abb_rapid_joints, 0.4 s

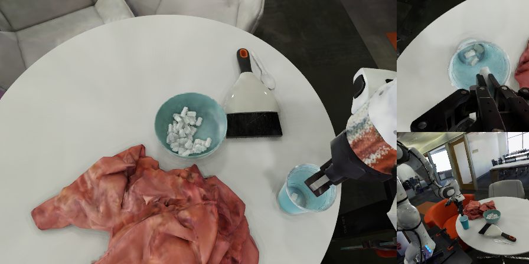R joints 5 -2 -3 -158 -3 157 57, 396 19 159, 0 0 -100, 80 60 1, 9. Camera 599 162 606, 3 -45 -89, -100 -7 0
MoveAbsJ [5.4,-1.6,-3.1,-157.7,-2.9,156.7,56.8], vmax, fine, tool0;
g_MoveTo 8.7;

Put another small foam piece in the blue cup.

MoveAbsJ [5.3,8.3,-3.1,-156.5,-2.4,165.2,56.5], vmax, fine, tool0;
g_MoveTo 0.3;
